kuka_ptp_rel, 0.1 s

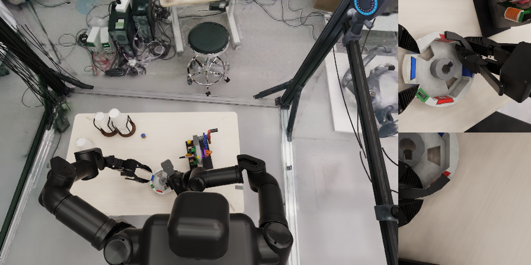R joints 121 -171 -78 -98 -107 16 -67, 320 146 18, 42 26 -87, 52 -86 0, 14. L joints 76 122 17 -85 42 -39 -36, 305 269 51, -16 -67 -72, -97 22 1, 40. Camera 48 -5 1288, 38 0 -93, 0 -100 -1

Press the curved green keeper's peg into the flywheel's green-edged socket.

R: GRIP(0.0)
L: PTP_REL {A1 -6.05, A2 -2.28, A3 -3.46, A4 -5.09, A5 -1.36, A6 5.41, A7 1.48}
L: GRIP(39.3)
